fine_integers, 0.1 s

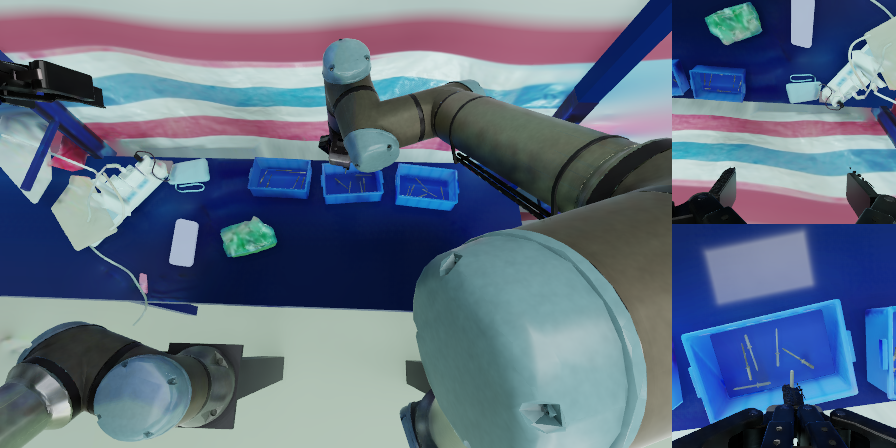R 498 -1 77, 4 0 -100, 15 99 1, 1. L 369 364 433, 49 0 -87, -2 100 -2, 88. Camera 74 -5 768, 36 4 -93, 3 -100 -3
49829,-80,7681,2401,30889,90,127,36907,36412,43319,-333,26299,-146,8759

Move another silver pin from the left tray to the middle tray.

49280,-3486,7504,2480,30791,93,0,36908,36411,43321,-333,26298,-146,8760
